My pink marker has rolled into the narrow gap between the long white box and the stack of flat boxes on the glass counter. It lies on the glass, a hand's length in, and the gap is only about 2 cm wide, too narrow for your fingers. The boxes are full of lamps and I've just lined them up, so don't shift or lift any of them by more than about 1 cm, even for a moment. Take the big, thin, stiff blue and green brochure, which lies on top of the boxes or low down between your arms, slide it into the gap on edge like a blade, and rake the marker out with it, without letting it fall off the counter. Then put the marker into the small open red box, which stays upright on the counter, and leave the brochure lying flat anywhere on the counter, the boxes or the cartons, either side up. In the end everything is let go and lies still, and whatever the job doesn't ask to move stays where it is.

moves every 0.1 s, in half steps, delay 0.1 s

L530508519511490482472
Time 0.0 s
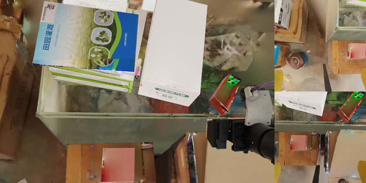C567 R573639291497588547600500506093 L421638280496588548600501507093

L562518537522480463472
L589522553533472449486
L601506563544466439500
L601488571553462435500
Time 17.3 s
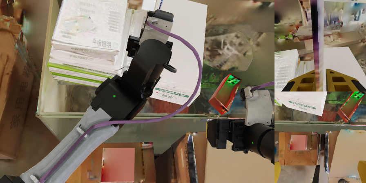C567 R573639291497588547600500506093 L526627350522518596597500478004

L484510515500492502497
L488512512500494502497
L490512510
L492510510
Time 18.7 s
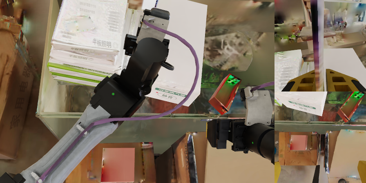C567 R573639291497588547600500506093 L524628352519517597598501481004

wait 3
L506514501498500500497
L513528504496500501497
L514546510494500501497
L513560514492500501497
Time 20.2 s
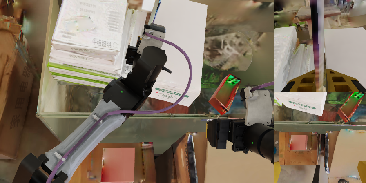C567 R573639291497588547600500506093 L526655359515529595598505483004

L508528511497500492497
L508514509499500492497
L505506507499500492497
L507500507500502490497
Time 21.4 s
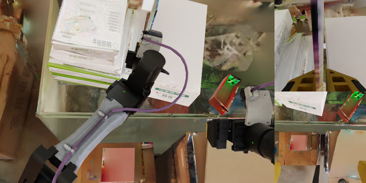C567 R573639291497588547600500506093 L526665361513533594599505484004

L508480501501502492497
L508480501501502492497
L508480501501502492497
L508480501501502492497
L508480501501502492497
L508484501501502492497
L506492499
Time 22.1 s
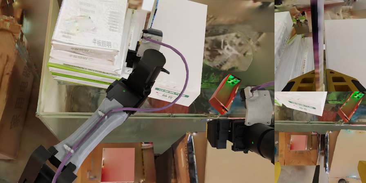C567 R573639291497588547600500506093 L526663362514531594599502484004

L504502499
L504504499
L504504497
L502504498
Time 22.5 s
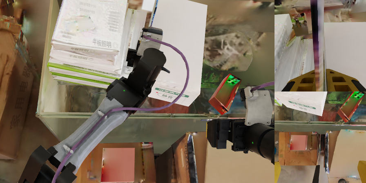C567 R573639291497588547600500506093 L527662362515530594599501484004

L502506498
L502506498
L502506498
L502506498
L502506498
L502504498
L502504498
hold
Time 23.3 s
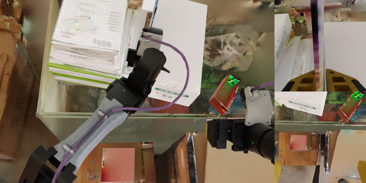C567 R573639291497588547600500506093 L527663362515531594599501484004

hold
hold
hold
hold
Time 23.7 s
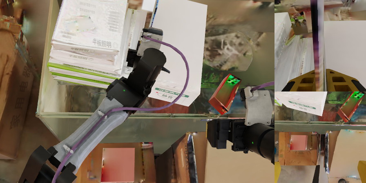C567 R573639291497588547600500506093 L527663361515532594599501484004

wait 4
L498512490496500503497
L494522481491498506497
L492520469487498506497
L488516455485498507497
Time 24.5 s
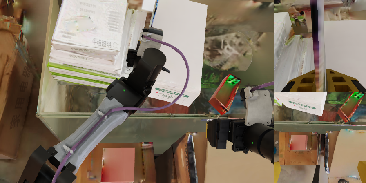C567 R573639291497588547600500506093 L526664361515534593599501484004

L482504446483498507497
L480498435481498508497
L482496424477500510497
L485496417477500510497
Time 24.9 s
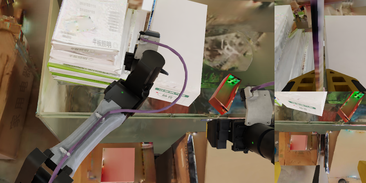C567 R573639291497588547600500506093 L524664357514538592599500485004

L484496415477500510497
L482496416477500510497
L480496416477500510497
L478496417477500510497
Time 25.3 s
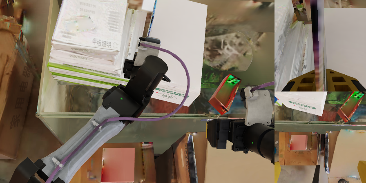C567 R573639291497588547600500506093 L524663348514544588599500484004

L479498433482500512497
L480500437482500512497
L480500439483500509497
L480500437483500509497
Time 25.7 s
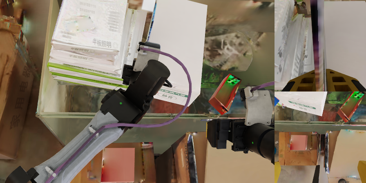C567 R573639291497588547600500506093 L523662343513549586599500485004

L483500440485500509497
L485492440487502508497
L486486437489502506497
L487486441491502506497
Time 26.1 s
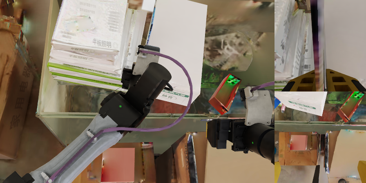C567 R573639291497588547600500506093 L523661339513552584599500485004

L487488452493502505497
L489488461495502505497
L486488468495500505497
L486488468495500505497
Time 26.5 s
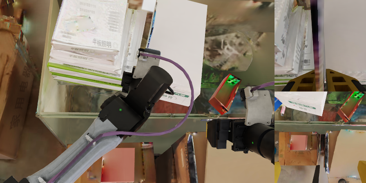C567 R573639291497588547600500506093 L523661337513554583599500484004

L486488468497500505497
L486488468497500505497
L486488468495500505497
L486488468497500505497
L486488468497500505497
L486488468497500505497
L486488468497500505497
L486488468497500505497
L489488474
L493490485
L495490495
